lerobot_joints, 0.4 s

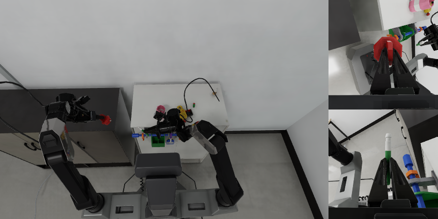R joints 37 127 -62 -42 51 7, 312 71 89, -3 97 -23, 88 -8 -47, 8. L joints 12 111 -93 58 -44 12, 366 291 153, 30 -63 -72, -19 -78 60, 6. Camera -81 -7 958, 52 -3 -86, -4 -100 1
{"right_j1.pos": 37.1, "right_j2.pos": 127.2, "right_j3.pos": -62.0, "right_j4.pos": -42.4, "right_j5.pos": 51.2, "right_j6.pos": 7.2, "right_grip.pos": 8, "left_j1.pos": 12.3, "left_j2.pos": 110.5, "left_j3.pos": -93.3, "left_j4.pos": 57.6, "left_j5.pos": -43.9, "left_j6.pos": 12.1, "left_grip.pos": 6}

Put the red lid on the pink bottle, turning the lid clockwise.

{"right_j1.pos": 39.6, "right_j2.pos": 131.3, "right_j3.pos": -69.7, "right_j4.pos": -41.4, "right_j5.pos": 53.0, "right_j6.pos": 8.9, "right_grip.pos": 0, "left_j1.pos": 4.7, "left_j2.pos": 111.4, "left_j3.pos": -93.5, "left_j4.pos": 58.4, "left_j5.pos": -50.5, "left_j6.pos": 14.1, "left_grip.pos": 0}
